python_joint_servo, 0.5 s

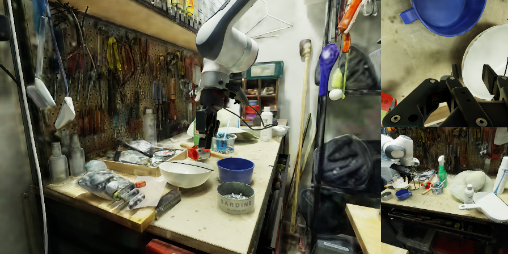R joints -13 11 -3 -121 26 126 -32, 546 -79 95, 2 36 -93, 3 93 36, 37. Camera 316 479 253, 44 -88 -17, -90 -44 -2
arm.servo_j([-0.224, 0.199, -0.046, -2.113, 0.453, 2.192, -0.551])
arm.gripper.move(0.037)

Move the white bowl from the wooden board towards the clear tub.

arm.servo_j([-0.264, 0.273, -0.036, -2.026, 0.532, 2.122, -0.640])
arm.gripper.move(0.036)
